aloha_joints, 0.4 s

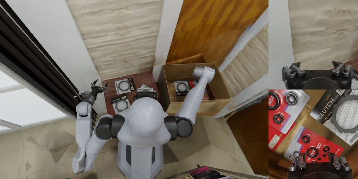R joints -136 -64 17 64 23 22 -11, 529 -570 -122, 17 -21 -96, 75 66 -1, 58. L joints 100 -62 -72 -135 -42 35 21, 415 324 155, 92 -27 -29, -27 -96 3, 90. Camera -176 34 1165, 45 2 -89, 2 -100 -2
[1.745, -1.075, -1.260, -2.360, -0.725, 0.613, 0.370, 1.00, -2.381, -1.114, 0.291, 1.123, 0.397, 0.392, -0.198, 0.65]

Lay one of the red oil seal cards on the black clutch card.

[1.745, -1.075, -1.260, -2.360, -0.725, 0.613, 0.370, 1.00, -2.391, -1.110, 0.278, 1.102, 0.374, 0.403, -0.183, 0.67]
